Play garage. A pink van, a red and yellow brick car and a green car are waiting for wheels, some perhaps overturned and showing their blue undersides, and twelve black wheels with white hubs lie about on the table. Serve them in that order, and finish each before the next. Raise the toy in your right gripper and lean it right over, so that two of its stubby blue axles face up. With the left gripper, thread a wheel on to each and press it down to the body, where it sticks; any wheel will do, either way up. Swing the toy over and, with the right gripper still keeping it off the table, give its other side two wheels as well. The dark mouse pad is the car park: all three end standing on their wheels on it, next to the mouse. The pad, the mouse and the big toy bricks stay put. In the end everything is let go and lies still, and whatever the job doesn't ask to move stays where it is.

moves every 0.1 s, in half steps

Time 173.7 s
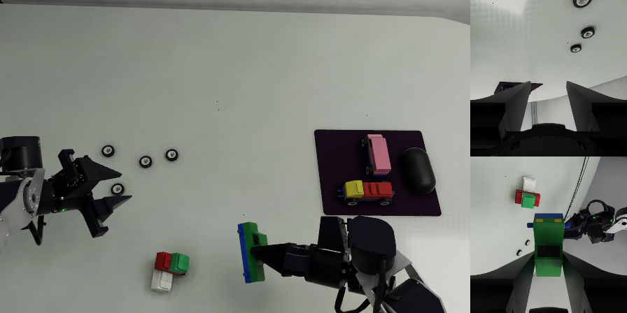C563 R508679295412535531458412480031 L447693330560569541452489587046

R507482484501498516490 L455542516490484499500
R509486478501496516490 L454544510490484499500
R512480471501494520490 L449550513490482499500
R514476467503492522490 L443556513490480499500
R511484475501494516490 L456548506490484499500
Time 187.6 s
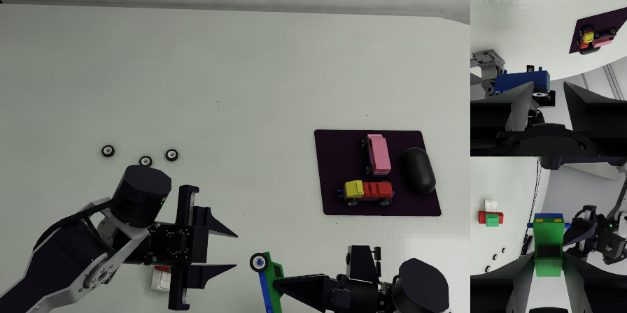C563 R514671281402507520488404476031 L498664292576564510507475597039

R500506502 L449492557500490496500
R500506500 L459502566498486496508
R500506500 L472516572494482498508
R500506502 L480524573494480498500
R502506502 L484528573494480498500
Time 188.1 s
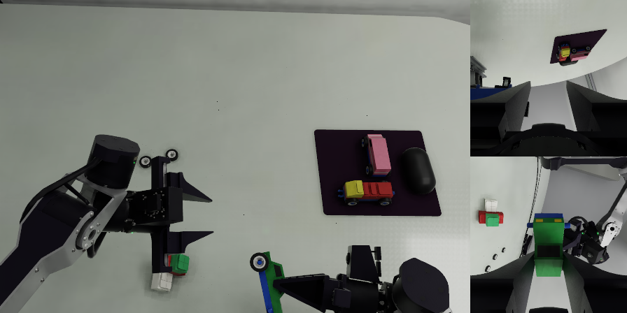C563 R514671281402507520488404476031 L488667308574564519494478597046

R502506502 L484532571494480498500
R500506500 L484534569494480500500
R500506500 L480538567494480500500
R500506500 L479538565494482498500
R500506502 L477538565494480498500
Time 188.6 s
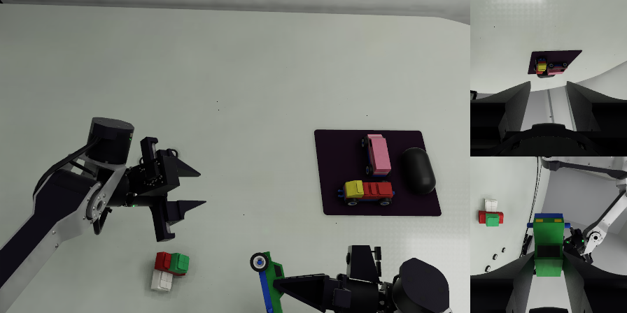C563 R514671281402507520488404476031 L484676323570566527478484596046

R500506502 L473542564492480500500
R500506502 L471542562494480500500
R502506502 L469542562494480498500
R502506502 L467542558494480498500
R500504500 L463544556494480498500
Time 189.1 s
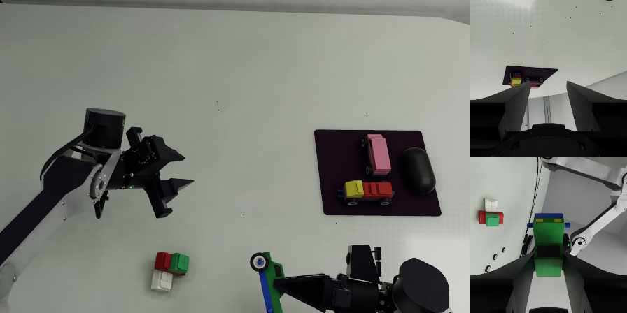C563 R514671281402507520488404476031 L476686336564569535461489592046

R500504500 L463544554494482498500
R500504500 L461546552494480498500
R500504500 L459546550496480498500
R500504500 L458546548496482498500
R500504500 L458550544494482498500
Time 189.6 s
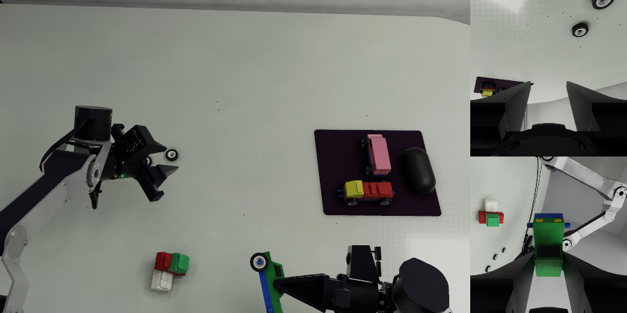C563 R514671281402507520488404476031 L467697347557571541447494584046

R500504500 L458552540494480498500
R500504500 L462548538496482498500
R500506500 L473534525498490498500
R500506500 L487532519498494498500
R500504500 L497528516
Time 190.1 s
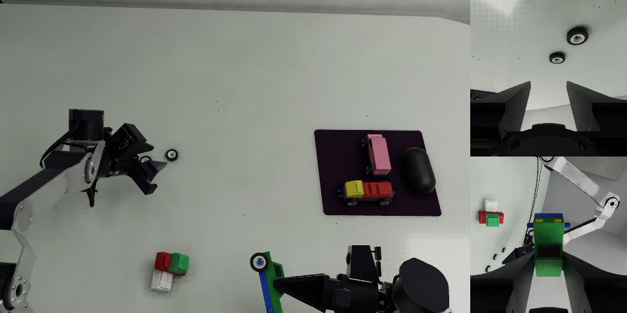C563 R514671281402507520488404476031 L460707353552572545438497578046

R500504500 L501528516502498498500
R500504500 L501524512500498498500
R500506500 L501520510
R500506500 L502514508502498498500
R500504500 L503510510
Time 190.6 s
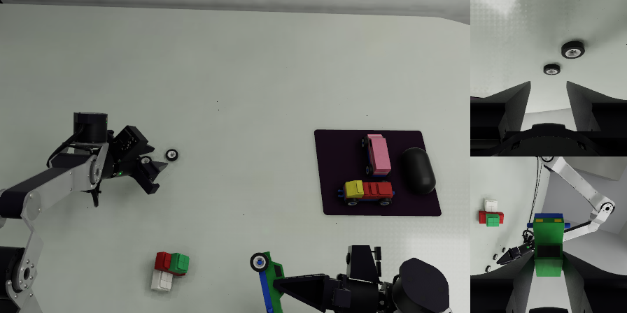C563 R514671281402507520488404476031 L460712355551573545436497577046

R500504500 L502510508
R500504500 L502512508500500498500
R500506500 L502510508
R500506500 L502504506
R500504500 L504496506
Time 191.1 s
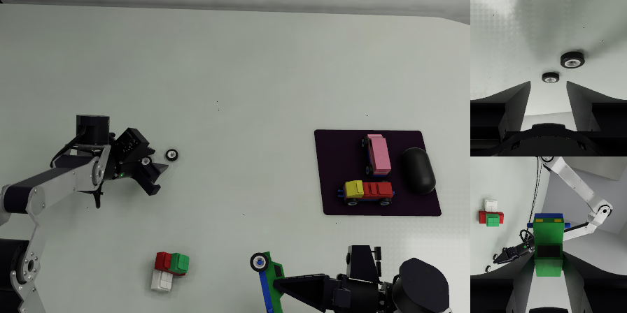C563 R514671281402507520488404476031 L459716356551573545435498576046

R500504500 L504492506
R500504500 L504492506
R500506500 L504492506
R500506500 L504492506
R500506500 L504492504
R500504500 L504494504
L504494502
L504494502
R500504500 L504494502
L504494502
L504494502
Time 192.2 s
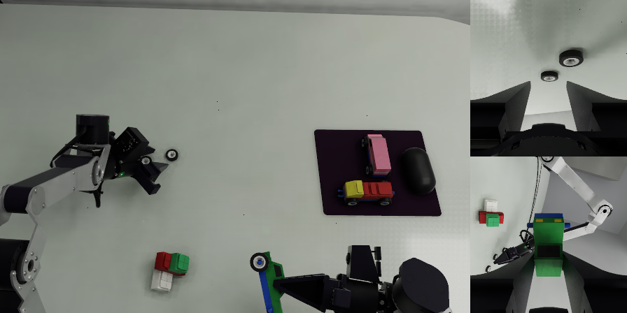C563 R514671281402507520488404476031 L459715357551573546435498576046

L502496502
hold
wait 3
L517514513
L529532526
L533538526
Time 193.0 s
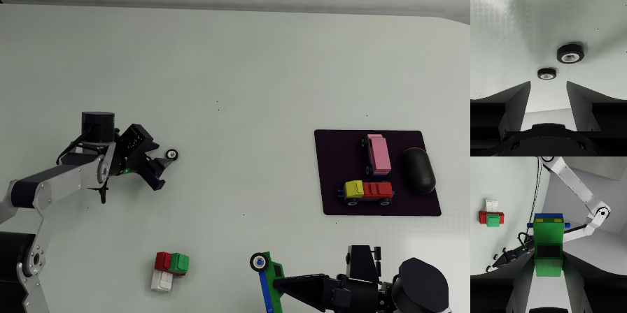C563 R514671281402507520488404477031 L462717360552571547435497576046

L529538516
L519526511
L512518507
L506510504500498500468
L502506502500498500468
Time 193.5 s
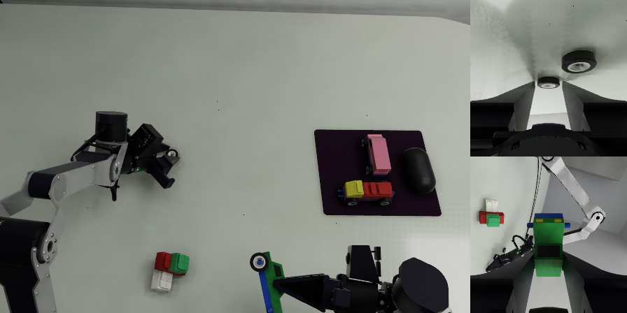C563 R514671281402507520488404477031 L466721363552571547435498576031

L500504498500500502480
L500504498498500502488
L500504498498500502489
L500504498500500502489
L508462494500502502490
L513418489500504502490
L539392476506512502490
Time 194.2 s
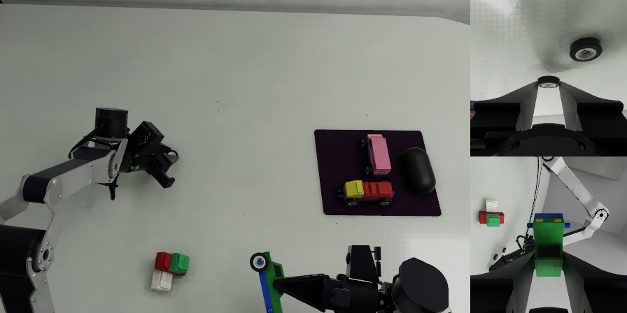C563 R514671281402507520488404477031 L467715360552573544436499577027

L556386469514518501490
L545430474508514500490
L521468487504506500490
L504494496
hold
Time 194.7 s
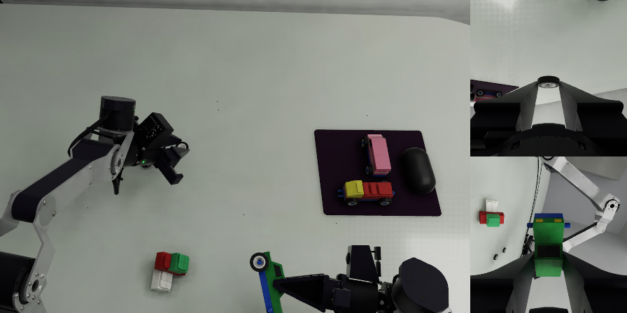C563 R514671281402507520488404477031 L473703357555571544441496580027

hold
L525474473504510502490
L551446447506518502490
L568424428510524501490
L568420422512524501490
L562424417512524501490
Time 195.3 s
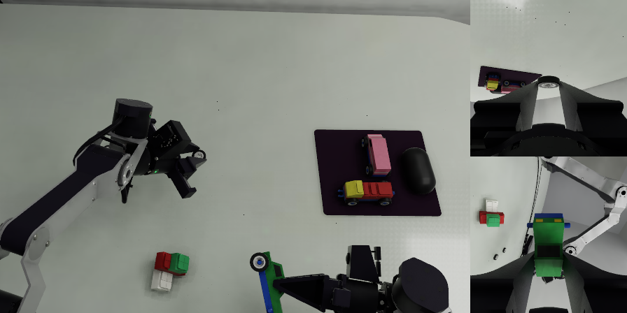C563 R514671281402507520488404477031 L483692346560570540451492587027

L557428413510526499490
L551432407510526499490
L547432403510526499490
L537440410510522499490
L530450420510520497490
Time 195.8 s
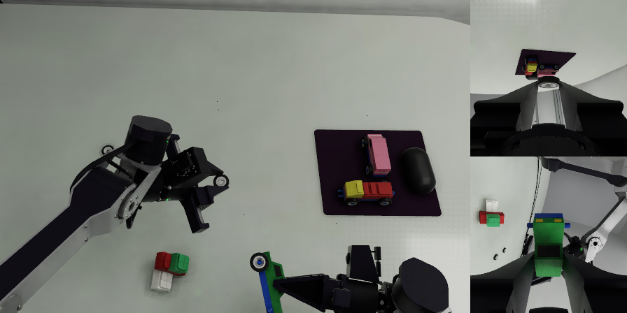C563 R514671281402507520488404477031 L495677324567567532469486594027

L522458427508518500490
L518464425508518500490
L514462425508518498490
L512464423508518498490
L508466423508520498490
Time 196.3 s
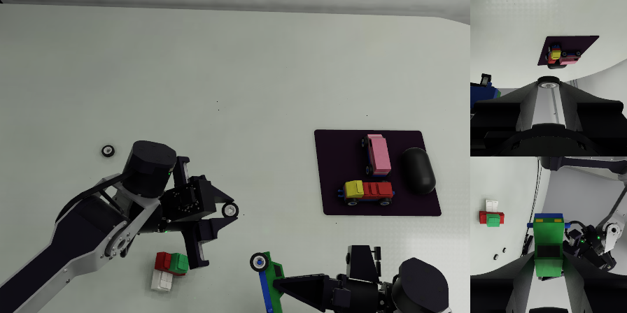C563 R514671281402507520488404477031 L498669308572565525482482597027

L506468422508520500490
L504468422508518500490
L500468420508520498490
L496472418508520496490
L494474418508520498490
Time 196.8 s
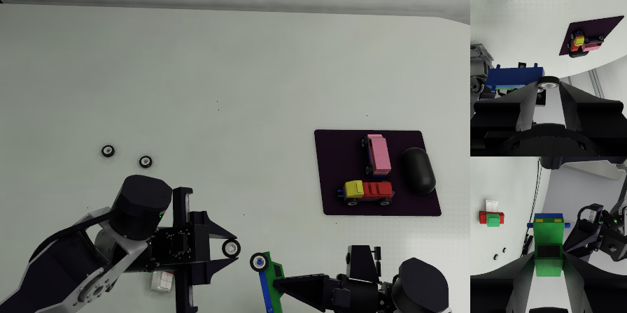C563 R514671281402507520488404477031 L498663292575563519495478597027

L508482419508518498490
L520488423508518498490
L524494427506516498490
L517496451504512498490
L522504467502506498490
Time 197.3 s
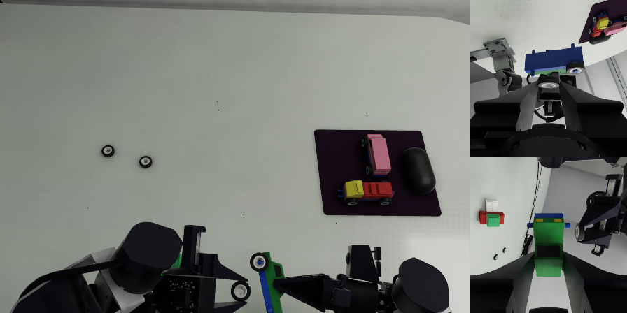C563 R514671281402507520488404477031 L502660276578561512506473596027

L527512479
L529516476
L525516481
L521516485
L517514489
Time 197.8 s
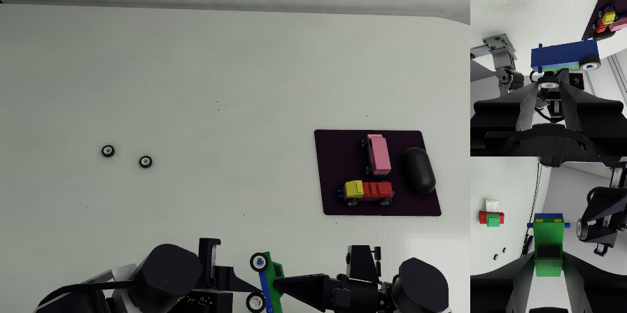C563 R514671281402507520488404477031 L507661273579560512506472596027

L516512491
L516512491
L516512491
L514512491
L508510494
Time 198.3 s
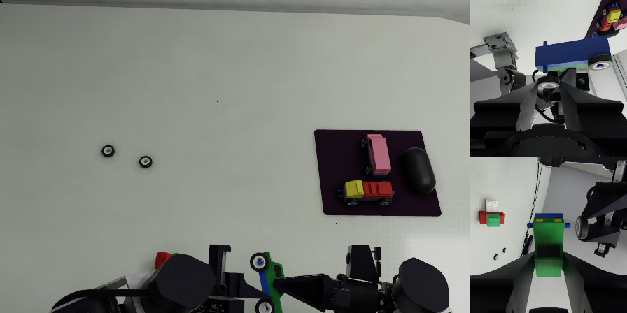C563 R514671281402507520488404477031 L510663271579560512507472596027

L504508498
L502506500
L502504500
L502504500
L502504500
L500504502
L500504502
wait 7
L504504500
L506508500
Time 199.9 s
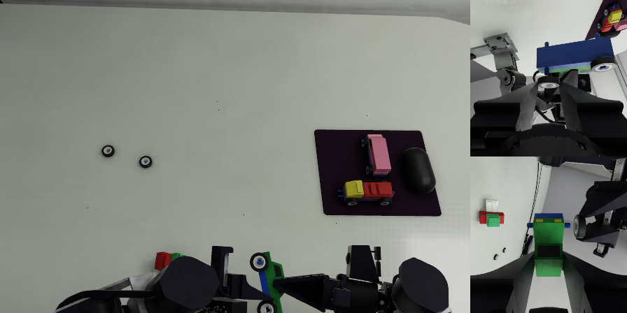C563 R514671281402507520488404477031 L511664271579561512507472596027

L504516502
L502524504
L498526506
L494526506
L492524506
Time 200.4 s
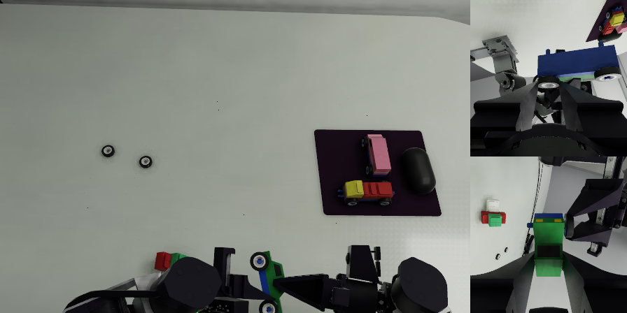C563 R514672282402508521487403478031 L512668271579560512506473596027

L492520506
L492516504
L492512504
R500496498 L496500502
R500496498 L500490498
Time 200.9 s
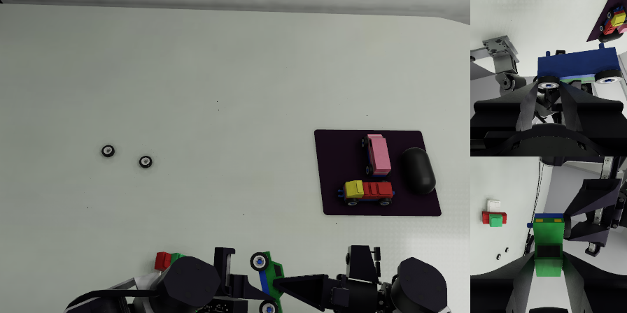C563 R514672281402508521487403478031 L512668271579560511507473596027

R500496498 L500492500
hold
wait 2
L496506502
L494512504
L494510504500500500514
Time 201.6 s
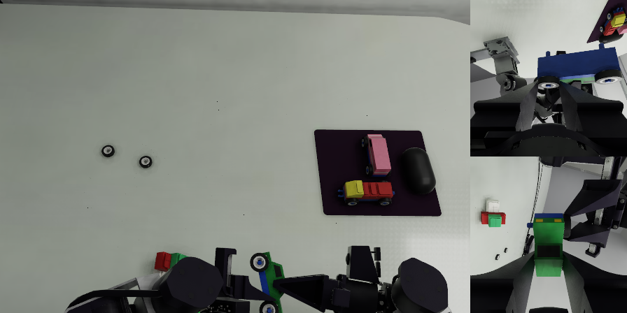C563 R514672281402508520487403477031 L512668271579561511507473596028

L496506504500500500514
L496504504500500500510
hold
hold
hold
L498504498
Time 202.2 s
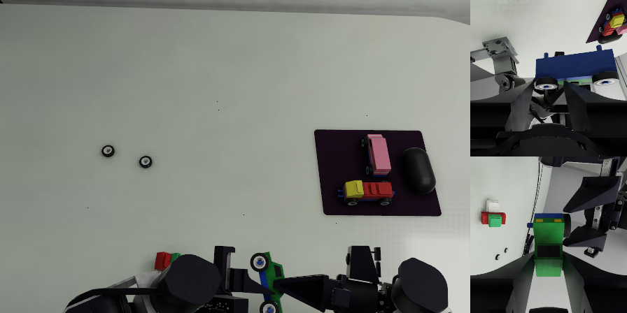C563 R514672281402508520487403478031 L511668272579560511507473596039

L474490507
L449476519
L437466525500498502500
L442468543500492498500
L451474559500490496500
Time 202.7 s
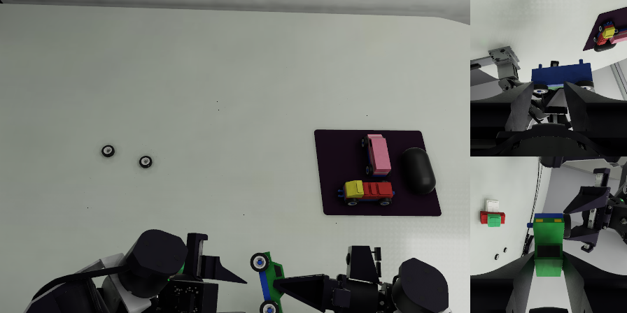C563 R514672281402508520488403477031 L500667277576564510508475596039

L450488569500486498500
L466490548500488498500
R500502502528498493490 L481500551498486498507
R500502502555496487490 L489506561496486498507
R500500500565496487490 L486514579496482500505
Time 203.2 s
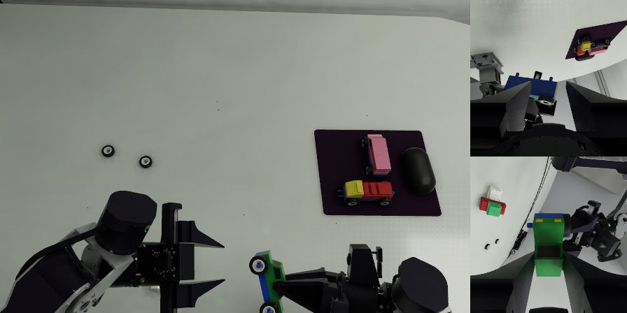C563 R514672282402508520484413453031 L493668290575564517497477597045

R500502500542498492490 L491510559498486500500
R500502500542496492490 L491514557496486500500
R502504500557496487490 L489516563496486500500
R502504502565496485490 L484522575496482502500
R502506502540498490490 L489516555496488500500
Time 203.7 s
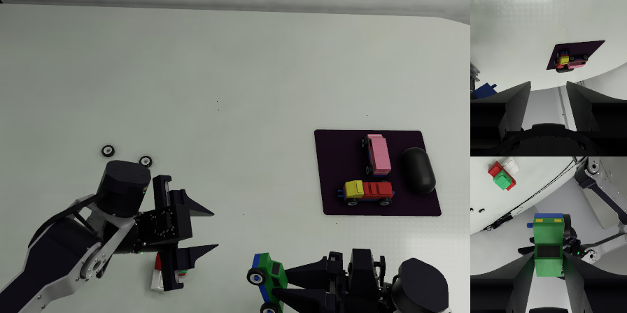C563 R514671282402507519480447418031 L490673303571566524485480597046

R502504502540498492490 L485516553496488500500
R500502502555496487490 L479518559496486500500
R500504500565496487490 L474524571496484500500
R502504502540498490490 L483518551498488500500
R502504500542498490490 L479520549498488498500
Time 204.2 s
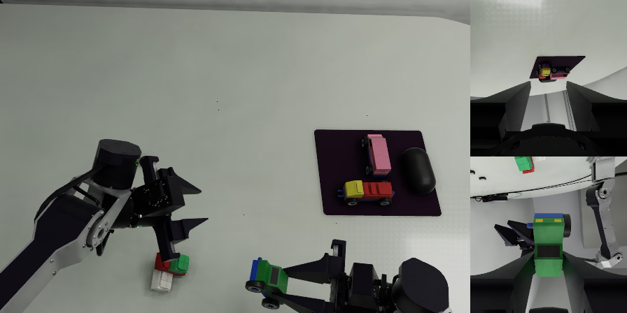C563 R514671283402507519481490402031 L485678315567568529475483595046

R502504500557496487490 L473522556496486498500
R502502502565494487490 L463530566494482500500
R502504502542498492490 L474520547496488500500
R500502502542498492490 L472520546498490498500
R500504502557496487490 L465524550498488498500
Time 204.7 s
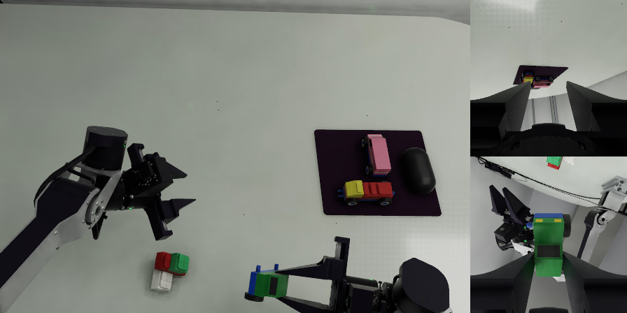C563 R514670283402507518486539409031 L478684326564569534465487593046

R502506502563496485490 L455532558496484498500
R502506502540498490490 L468522542496488500500
R502504502540498492490 L466522540496488500500
R500504502555496487490 L460524544498488498500
R500504502565496485490 L449532553498484498500
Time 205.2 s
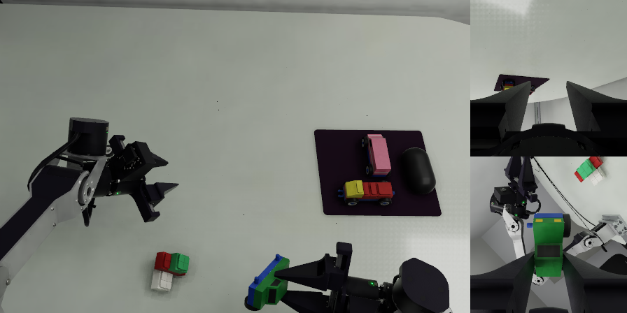C563 R514669283402508518496579439031 L468691336560571538455490589046

R502504502540498490490 L464524538498488498500
R502504502540498492490 L462524534498490498500
R500502502557496489490 L456528538498488498500
R500504502565496487490 L444536545496484498500
R502506500540498490490 L460526532496488498500
